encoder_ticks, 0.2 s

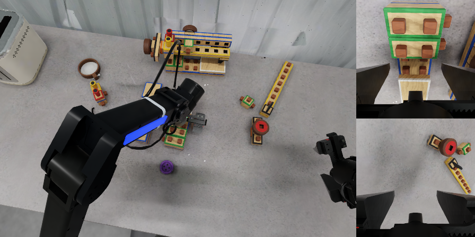R joints -26 74 46 -38 -11 45, 273 -350 182, 42 1 -91, 85 36 39, 70. L joints -32 131 89 -33 -7 -23, 405 17 46, 23 -4 -97, 14 99 -1, 84. Camera 134 1 757, 37 3 -93, 8 -100 0
1757,2886,2572,1617,1922,2559,70,1681,3536,3061,1671,1972,1786,84

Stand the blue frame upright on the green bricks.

1757,2886,2572,1617,1922,2559,70,1681,3536,3063,1675,1968,1790,85
